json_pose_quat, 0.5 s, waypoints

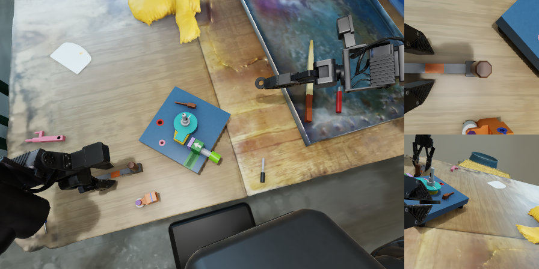R 442 -225 170, 31 82 -49, 18 -55 -81, 6. L 335 292 26, 1 -25 -97, -100 -3 0, 41. Camera 170 38 709, 31 -8 -95, -25 -97 0
{"right": {"position": [0.442, -0.225, 0.170], "rotation": [0.472, -0.862, -0.004, -0.183], "gripper": 0.006}, "left": {"position": [0.335, 0.292, 0.026], "rotation": [0.086, 0.710, -0.693, 0.091], "gripper": 0.041}}

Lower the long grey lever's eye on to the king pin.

{"right": {"rotation": [0.472, -0.862, -0.003, -0.184], "gripper": 0.000}, "left": {"position": [0.334, 0.290, 0.021], "gripper": 0.042}}
